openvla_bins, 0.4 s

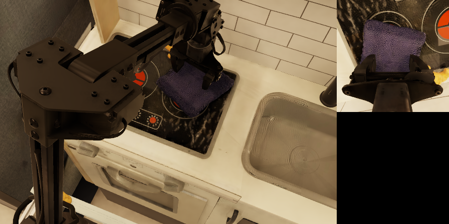R 45 -72 621, -2 44 90, -81 -53 24, 56. Camera 565, 0 -45 -89

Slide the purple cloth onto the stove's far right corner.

127 135 139 128 128 128 255
